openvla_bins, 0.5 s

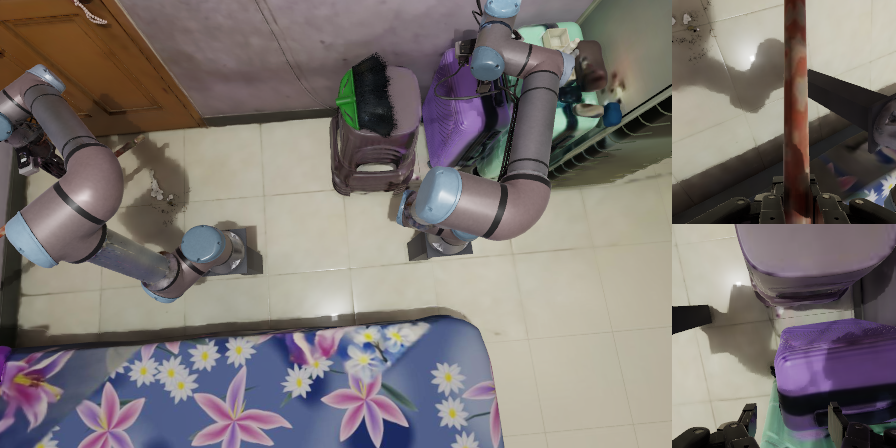R 441 -439 1145, 20 22 96, 5 -98 21, 61. L -804 -126 1158, 32 63 71, 89 5 -45, 21. Camera 1824, 0 -20 -98

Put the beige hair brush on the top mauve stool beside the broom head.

220 139 125 128 143 135 175 99 226 85 117 88 97 0
